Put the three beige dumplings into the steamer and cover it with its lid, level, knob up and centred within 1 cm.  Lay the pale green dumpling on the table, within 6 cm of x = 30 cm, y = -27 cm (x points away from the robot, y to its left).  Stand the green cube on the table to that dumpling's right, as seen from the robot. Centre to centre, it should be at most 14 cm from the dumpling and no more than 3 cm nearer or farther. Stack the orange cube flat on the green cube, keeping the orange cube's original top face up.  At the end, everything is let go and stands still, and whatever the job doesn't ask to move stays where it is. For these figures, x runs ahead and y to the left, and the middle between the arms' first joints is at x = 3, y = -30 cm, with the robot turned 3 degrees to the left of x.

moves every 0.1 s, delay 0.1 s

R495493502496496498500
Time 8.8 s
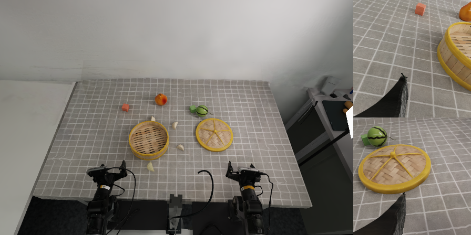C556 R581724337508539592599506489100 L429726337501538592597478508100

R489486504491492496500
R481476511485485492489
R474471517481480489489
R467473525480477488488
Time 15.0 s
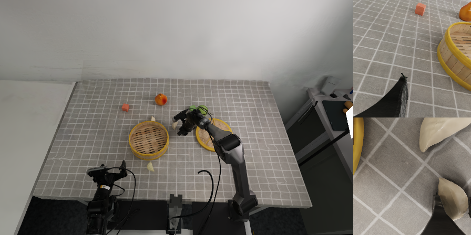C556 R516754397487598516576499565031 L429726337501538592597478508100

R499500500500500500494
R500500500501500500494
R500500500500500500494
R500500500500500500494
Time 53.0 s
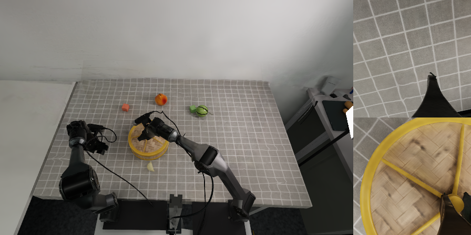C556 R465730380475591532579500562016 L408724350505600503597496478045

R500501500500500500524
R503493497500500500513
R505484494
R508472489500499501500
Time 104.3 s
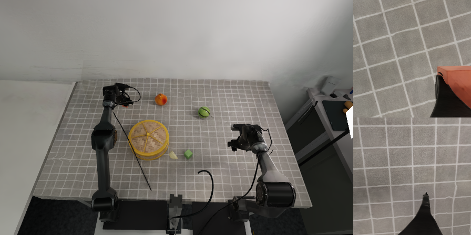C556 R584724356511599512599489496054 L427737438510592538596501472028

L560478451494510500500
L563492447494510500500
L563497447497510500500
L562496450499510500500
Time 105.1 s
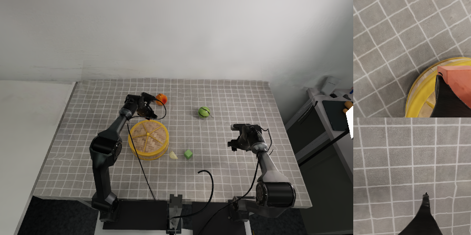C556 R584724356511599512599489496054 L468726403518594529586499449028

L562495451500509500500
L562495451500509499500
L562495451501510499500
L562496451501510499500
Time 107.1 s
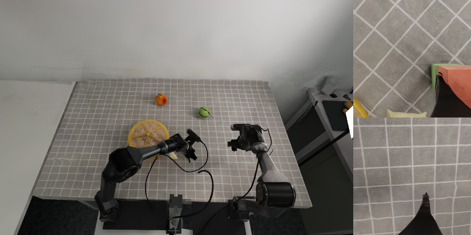C556 R584724356511599512599489496054 L521742360529593525566499425028

L499506501
L499506501
L499505500
L500503500
hold
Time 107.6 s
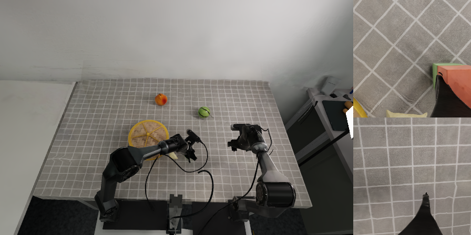C556 R584724356511599512599489496054 L521744360528593524567500425028

hold
hold
hold
L500499500500500500525
L500499500500500500525
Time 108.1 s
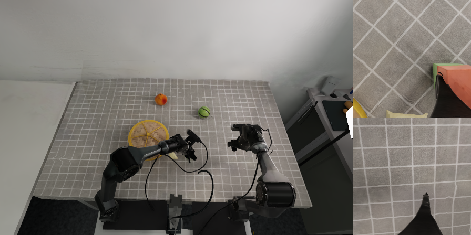C556 R584724356511599512599489496054 L521744360527593524567500426033

L497488497500500500514
L494478494
L485459488
L477443484499499500500
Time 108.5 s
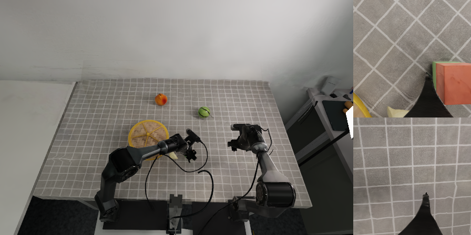C556 R584724356511599512599489496054 L520741359528593524567500426052

L461441483497495501500
L448446484496492502500
L434465489494488503500
L423483494492484504500
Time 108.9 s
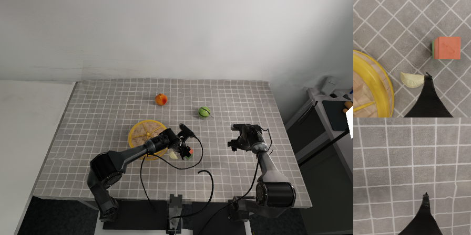C556 R584724356511599512599489496054 L508722355526593525570500429052

L419498498492481505500
L420505499492480505500
L424509500493481504500
L428510500494482504500
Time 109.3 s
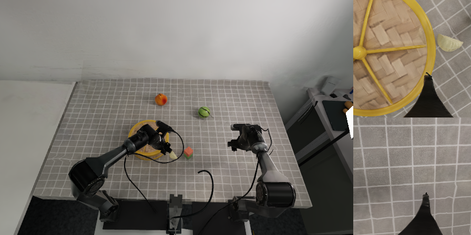C556 R584724356511599512599489496054 L482720356516596524584499445052

L446512498495487503500
L463514497496491502500
L481509496498496501500
L492503498
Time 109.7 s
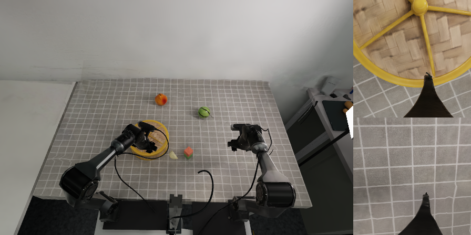C556 R584724356511599512599489496054 L465724357509597521591501459052

L498498499
L499497500
L499498499
L499498499
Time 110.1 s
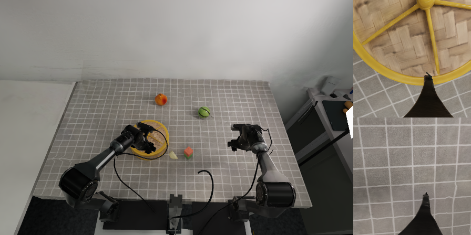C556 R584724356511599512599489496054 L464725356508597521592501460052

hold
hold
hold
hold
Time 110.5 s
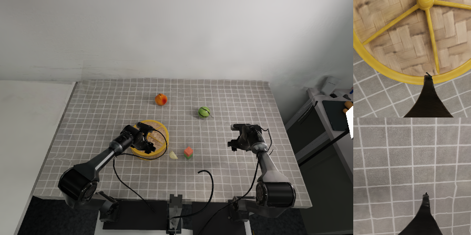C556 R584724356511599512599489496054 L464724356509597521592500460052

hold
hold
hold
hold
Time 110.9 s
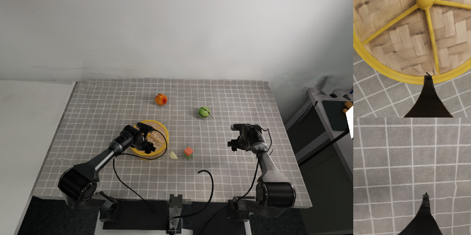C556 R584724356511599512599489496054 L464724356509597521592500460052

hold
hold
hold
hold
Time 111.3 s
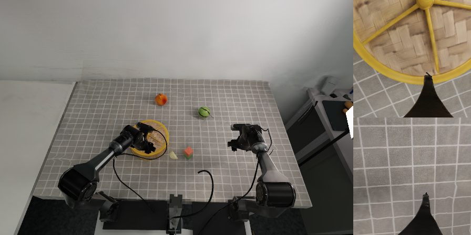C556 R584724356511599512599489496054 L464724356509597521592500460052

hold
hold
hold
hold
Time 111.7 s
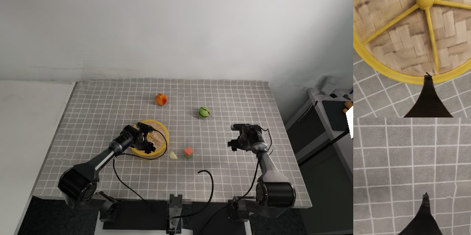C556 R584724356511599512599489496054 L464724356509597521592500460052

done
